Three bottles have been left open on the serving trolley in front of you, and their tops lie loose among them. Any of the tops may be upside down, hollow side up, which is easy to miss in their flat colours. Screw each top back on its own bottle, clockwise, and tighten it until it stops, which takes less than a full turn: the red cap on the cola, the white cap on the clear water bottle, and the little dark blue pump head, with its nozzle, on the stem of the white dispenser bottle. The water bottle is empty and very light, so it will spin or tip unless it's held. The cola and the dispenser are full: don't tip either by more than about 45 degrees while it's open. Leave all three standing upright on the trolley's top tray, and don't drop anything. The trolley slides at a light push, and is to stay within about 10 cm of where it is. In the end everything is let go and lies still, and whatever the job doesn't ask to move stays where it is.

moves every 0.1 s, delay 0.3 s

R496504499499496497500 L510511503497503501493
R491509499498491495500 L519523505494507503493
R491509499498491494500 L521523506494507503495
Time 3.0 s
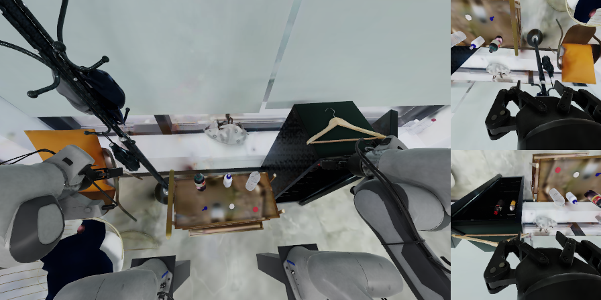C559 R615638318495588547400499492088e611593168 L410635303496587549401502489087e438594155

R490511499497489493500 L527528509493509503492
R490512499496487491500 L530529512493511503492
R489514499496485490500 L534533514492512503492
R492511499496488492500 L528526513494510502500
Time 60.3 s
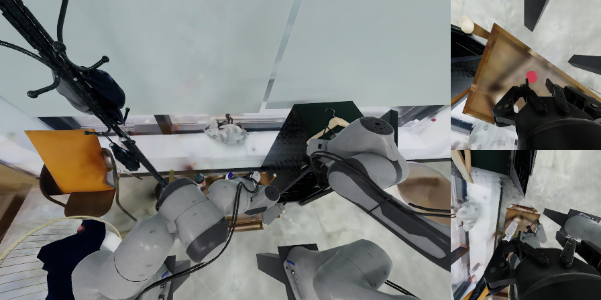C559 R601660311500600500533500406087e634577196 L563761297497600499422498438050e490612264

L513515505
L512513505
L511513504
L511513504
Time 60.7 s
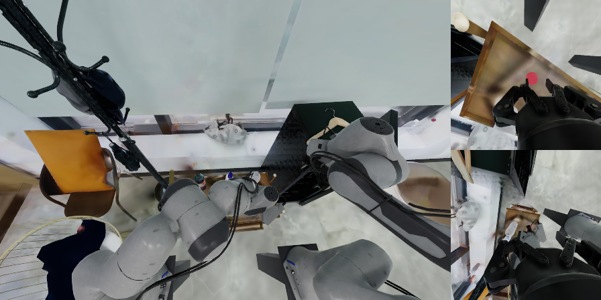C559 R601660311500600500533500406087e634577196 L563763297498600499422498438050e491614264

L511513503
L509513503
L506512500
L502510498
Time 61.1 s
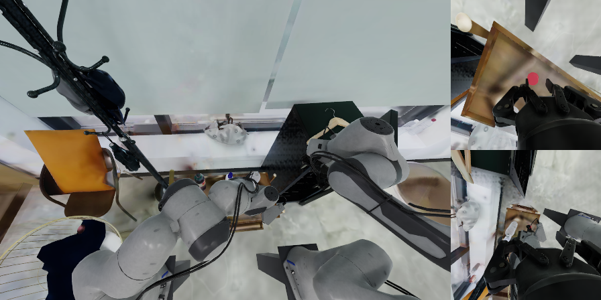C559 R601660311500600500533500406087e634577196 L564763298498600500422499438050e491615264

L498506496
L497502496
L500494501
L501493502
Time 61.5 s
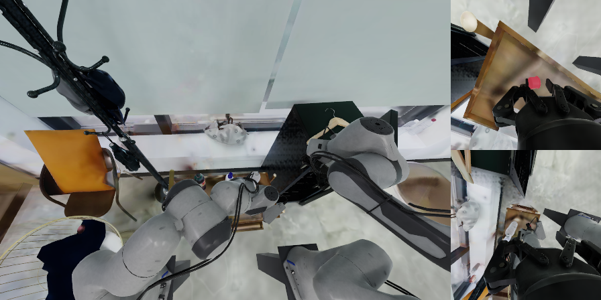C559 R601660311500600500533500406087e634577196 L566767298500600500422500438050e492618265

L501493502
L501493502
L500493502
L499494501
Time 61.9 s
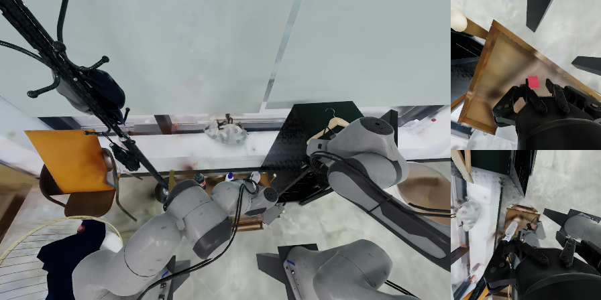C559 R601660311500600500533500406087e634577196 L565768298500600500422499438050e493619265

L498495500
L498496499
L497497499
L496499498
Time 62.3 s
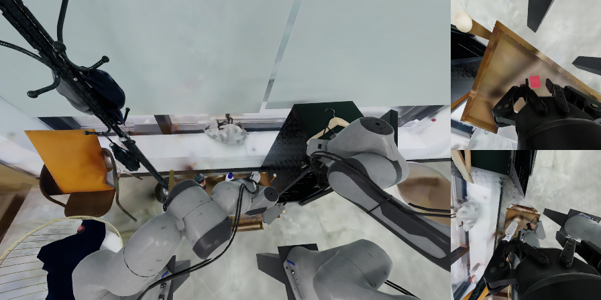C559 R601660311500600500533500406087e634577196 L566767298500600500422500438050e493619265

L496499498
L496500498
L496499498
L497499499
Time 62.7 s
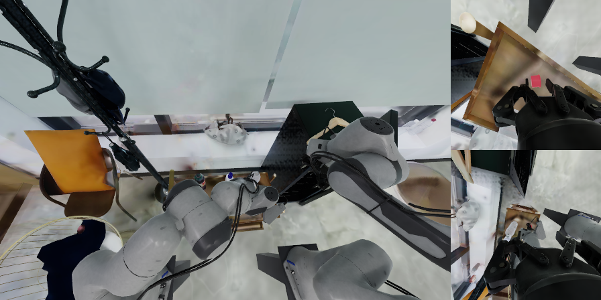C559 R601660311500600500533500406087e634577196 L567766299500600500422501438050e492618265

hold
hold
hold
hold
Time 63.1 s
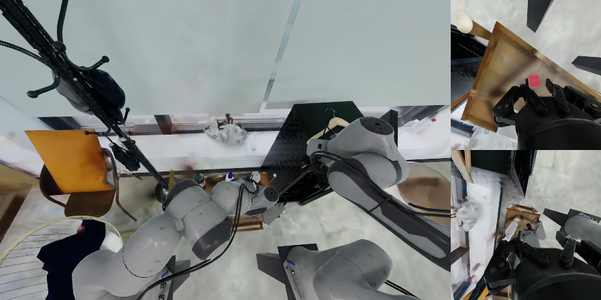C559 R601660311500600500533500406087e634577196 L566766298500600500422500438050e492618265

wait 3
L501501500500500501505
L501501500500500501505
hold
L502500500
L503500500
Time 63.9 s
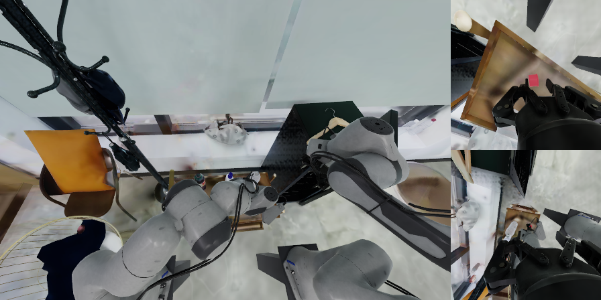C559 R601660311500600500533500406087e634577196 L565766298500600500422500438053e492618265

L503500500
L503500500
L503500500
L502500500
hold
L500478501
L499455501
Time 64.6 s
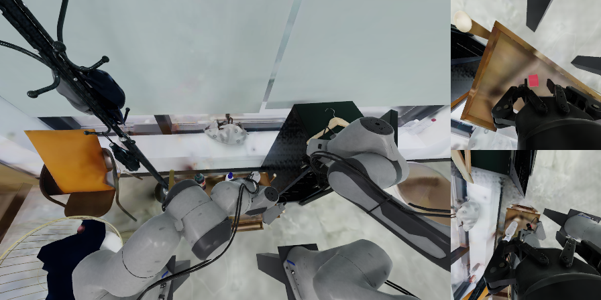C559 R601660311500600500533500406087e634577196 L565766298499600500422499438055e492617265

L498456501
L496465498
L492481495
L490495493
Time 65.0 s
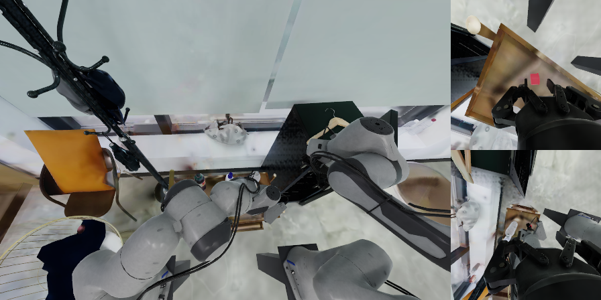C559 R601660311500600500533500406087e634577196 L567761299499600500422500437055e492615264

L491502493
L493503494
L496501496
L499498499
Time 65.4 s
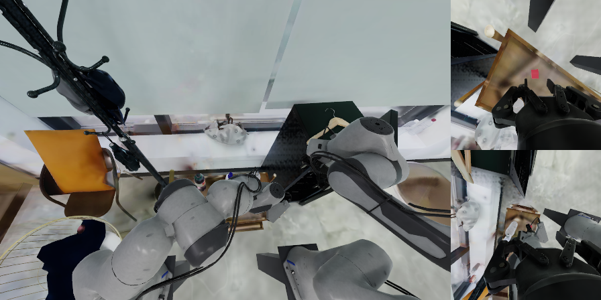C559 R601660311500600500533500406087e634577196 L567754299499600501422500437055e490610262

L501497501
L502497502
L502498502
hold
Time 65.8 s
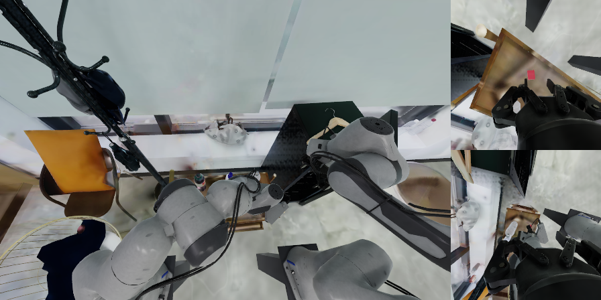C559 R601660311500600500533500406087e634577196 L565755298497600500422498437055e490610262

hold
L501502499
hold
hold
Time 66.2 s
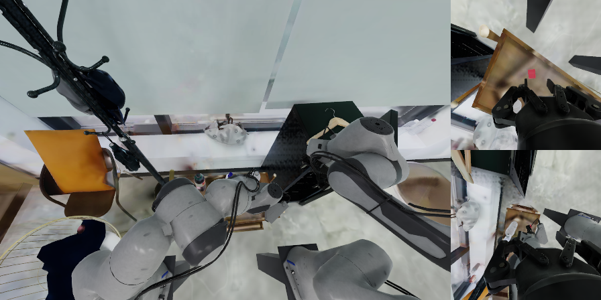C559 R601660311500600500533500406087e634577196 L565754298499600500422499438055e489609263

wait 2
L501501501500505500500
L502501501500511500500
L502501501500518500500
L503502502500522500500
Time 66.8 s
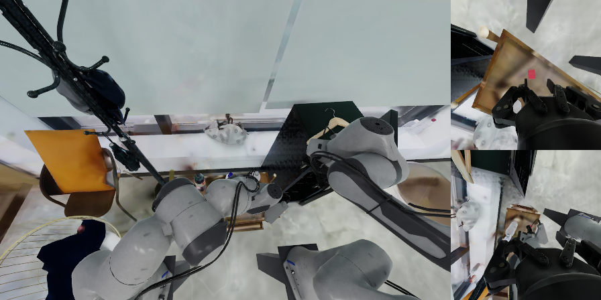C559 R601660311500600500533500406087e634577196 L565754298499600500421499438055e489609263

L502503503500525500500
L502504504500526500500
L502505505500527501500
L501506505500527501500
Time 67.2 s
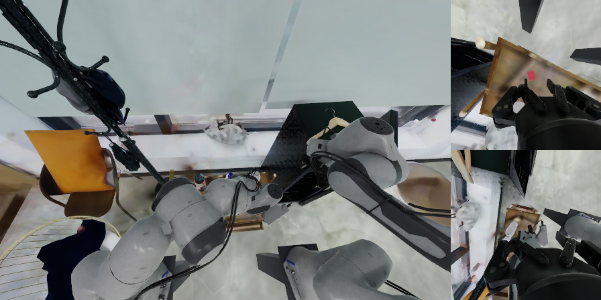C559 R601660311500600500533500406087e634577196 L566754297500600499412500452055e488609263

L502507505501527501500
L502507505501527501500
L503507505501527502500
L504507505501527502500
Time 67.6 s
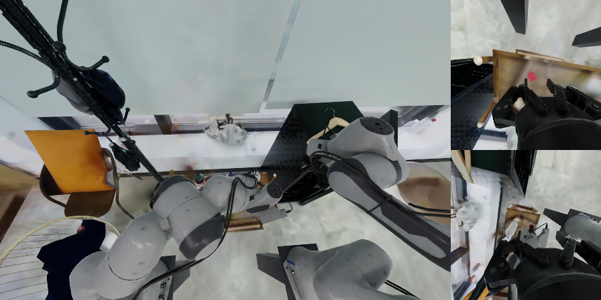C559 R601660311500600500533500406087e634577196 L566753297501600499403501477055e487609265

L504507506501527502500
L504507507501527502500
L504507508500527502500
L503507509500526503500
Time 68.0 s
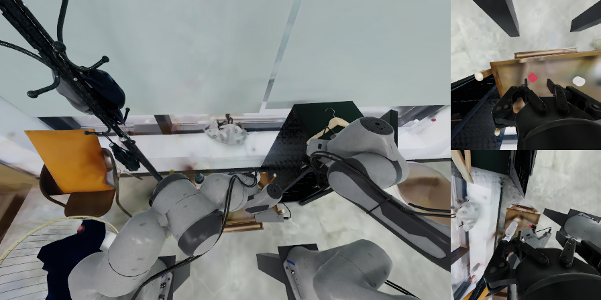C559 R601660311500600500533500406087e634577196 L567754297501600499400501504055e486610267

L503507509501526503500
L504507509501527503500
L504507508501527503500
L504507508501527502500
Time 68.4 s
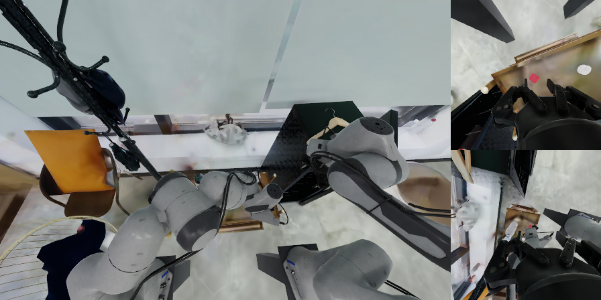C559 R601660311500600500533500406087e634577196 L568754297502600499405502530055e484611269

L504510509501526502500
L503514509501526503500
L502520509501518503500
L502524508501511503500
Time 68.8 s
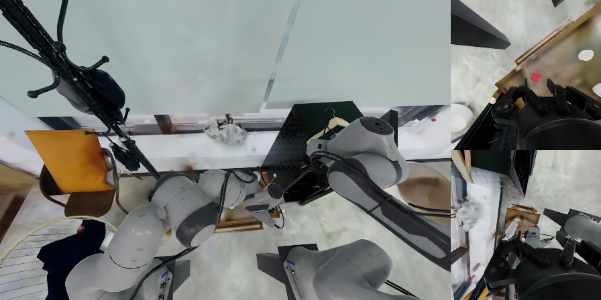C559 R601660311500600500533500406087e634577196 L568754297502600499416502555055e483612271

L502525508501505503500
L503523508501502502500
L503519509
L503517510
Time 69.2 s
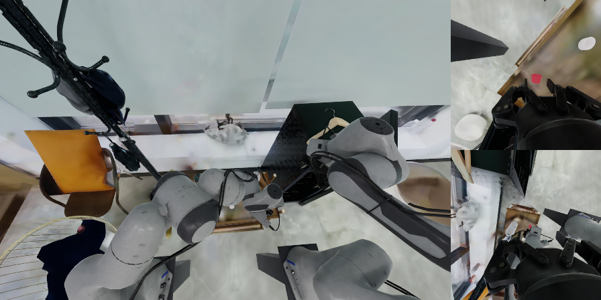C559 R601660311500600500533500406087e634577196 L568757297501600499427502569055e483615273

L503516510
L504516511
L504517511502501502500
L504516511502501502500
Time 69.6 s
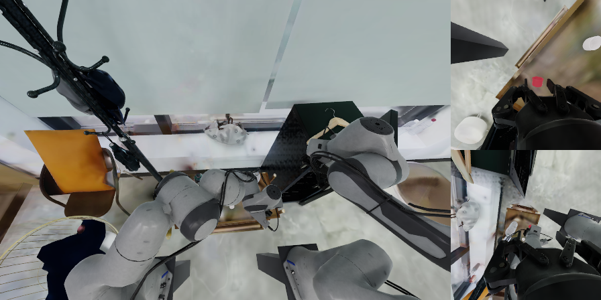C559 R601660311500600500533500406087e634577196 L568761296501600498428502569055e484618274

L503514511503501502500
L502511510503501502500
L502509510503501502500
L502508510503501502500
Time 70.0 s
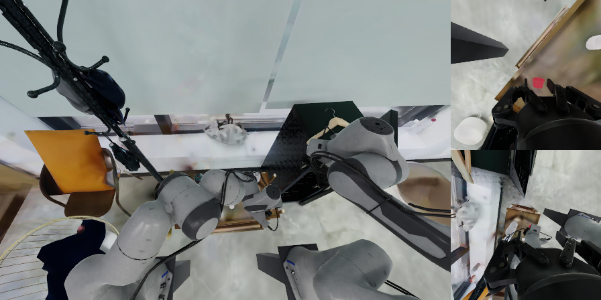C559 R601660311500600500533500406087e634577196 L568763297501600497428503569055e485620274

L502508511503501502500
L502507509503501502500
L501506505
L500503502
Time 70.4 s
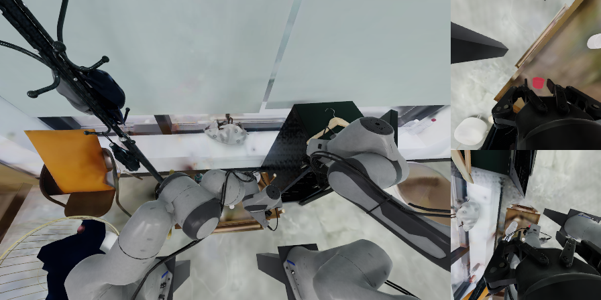C559 R601660311500600500533500406087e634577196 L569764297501600498428502570055e485621274

hold
hold
L499498500
L498498500
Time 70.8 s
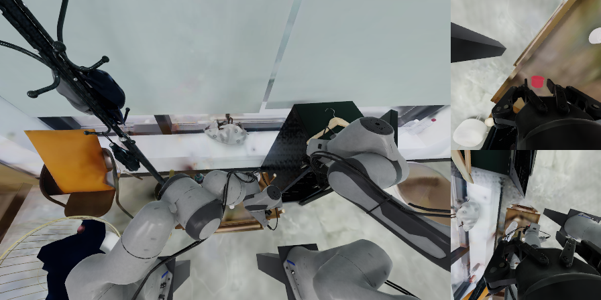C559 R601660311500600500533500406087e634577196 L569766299500600499430500571055e486623274

L498499499
L498499499
L498499499
L498499499
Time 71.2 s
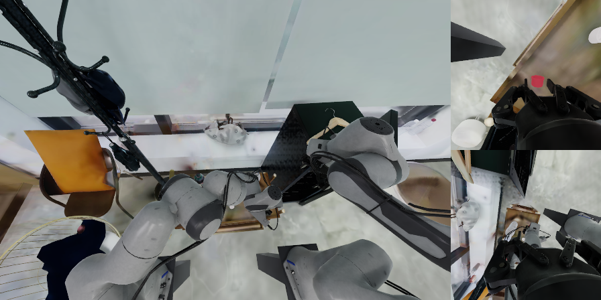C559 R601660311500600500533500406087e634577196 L569766299499600500429499571055e486623274

L498499499
L498499499
L498499499
L498499499
L498499499
L499499499
L499498499
L499498500
L499498500
L499498500500500499460
L500498500500500499460
L500498500500500499460
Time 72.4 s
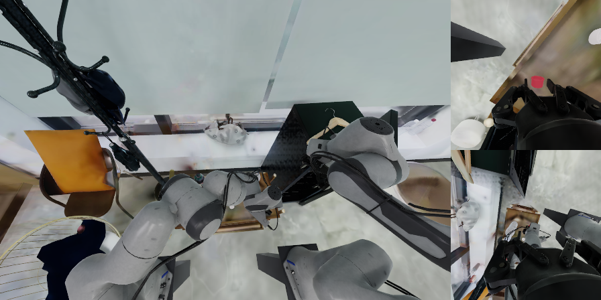C559 R601660311500600500533500406087e634577196 L569766299499600500429499570055e486623274

L500499501500499499460
L500499501500499499469
L501500500500500499470
L501501500500500499470
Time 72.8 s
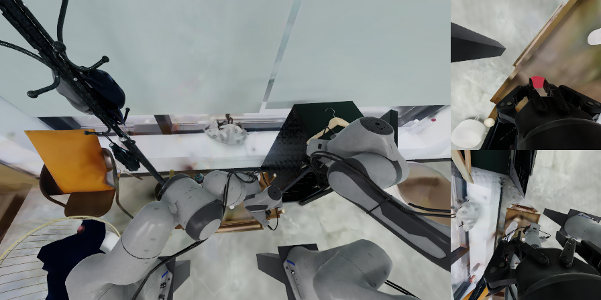C559 R601660311500600500533500406087e634577196 L569766299499600500429499570031e486623274

L502501499500500499470
L502501500
hold
hold
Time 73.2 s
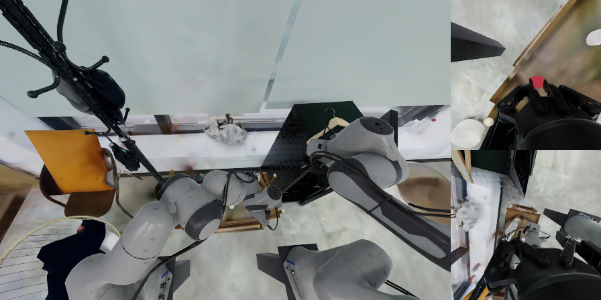C559 R601660311500600500533500406087e634577196 L568766299499600500429499570030e486622274

hold
hold
hold
hold
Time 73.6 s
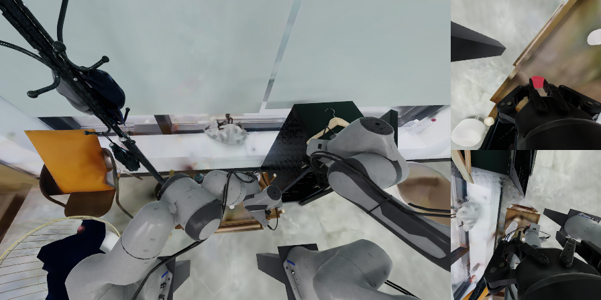C559 R601660311500600500533500406087e634577197 L569766299499600500429500570030e486622274

hold
R492501499498504502500 L501486500
R485503497495508504500 L501471500
R484503497495508505500 L500467499
R479504497493510507490 L495457497
R477503497492511508490 L489452495
R474502497490513509493 L483448494498499503490
R479501499492510508500 L482457494498499504490
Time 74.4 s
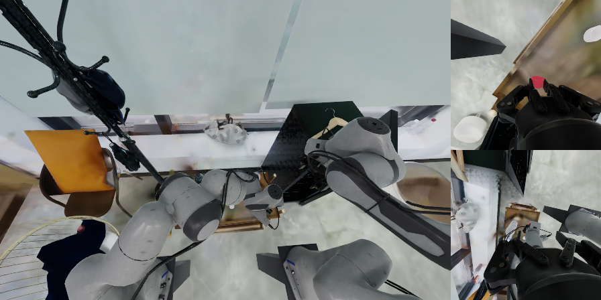C559 R598661310498600497528498404086e634577198 L570761301501600502429500570030e485619273

R480500499491510507495 L475459493499500505490
R479500499490511508495 L469460492500500505490
R476501498489513509500 L464458492501500506490
R480500498490511507500 L468464492500500505490
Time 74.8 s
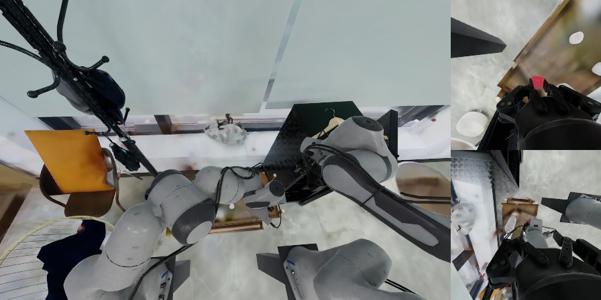C559 R592663308491599491518493402077e633575201 L569748301502600503428499569030e481610271

R480500498490511507494 L466462493500499505490
R479499498489511507494 L465461493501499505490
R477499497488512508500 L462458493501499506490
R481498498489510507500 L467464493501500505490
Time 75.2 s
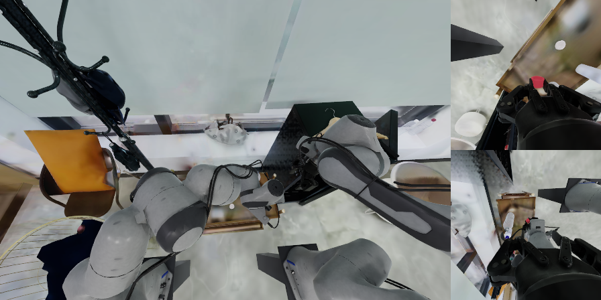C559 R586664307484598485508486401071e631573205 L562739301500600506428496569030e476600268

R481499499489511507500 L466462493500501505490
R479499499489512508500 L464462494500503505490
R477499498488513509500 L461460495500504505490
R481498499490510507500 L467465496500505505490
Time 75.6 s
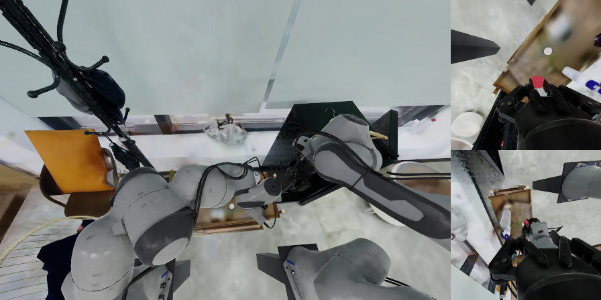C559 R580666306477595479498478402066e630571209 L554730302497600509427492568030e470591263

R481499500490510507492 L466465498500507505490
R479498500490511508492 L465464498499509505490
R476499500489513509495 L462462499498510504490
R481498501491511508500 L467467499498508504490
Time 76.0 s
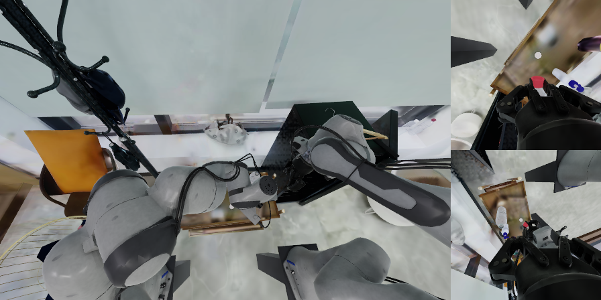C559 R575667305470592474489469405065e628570213 L545721302495599511429489569030e464583257

R480499502491511508500 L465466500498510504490
R479500502491512508500 L464466500498513504490
R476500502490513509500 L462464500498515504490
R481501503492511507500 L468469499498512504490
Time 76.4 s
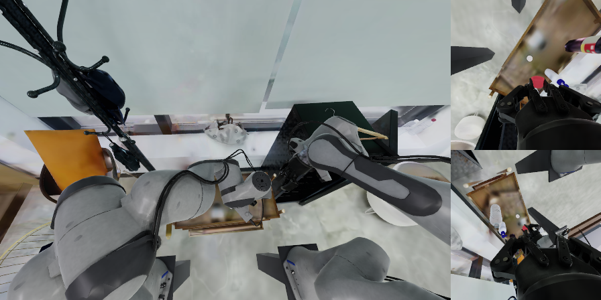C559 R569668304462587469481460410059e627569216 L536712304494599512434487574030e458577250

R480502504492512508500 L467467499497514503490
R478503504492513509500 L467466498496517503490
R475504504492515510500 L464464498495519503490
R472506503490518511500 L461461498494523502490
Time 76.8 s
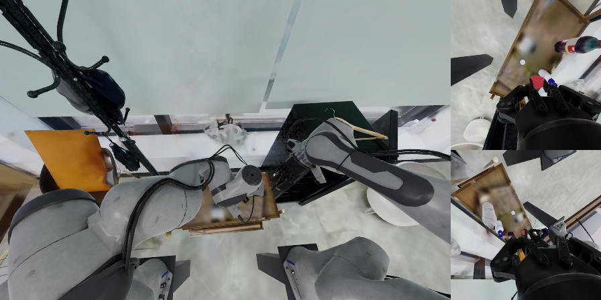C559 R563668303454582466475451416059e626568219 L527704307494599512442486580030e452572242

R469507503488520513500 L461459497493526501490
R476506503491516511500 L471468494494521501490
R477506504490516511500 L474469493493522500490
R475506505489518512500 L476470491491525499490
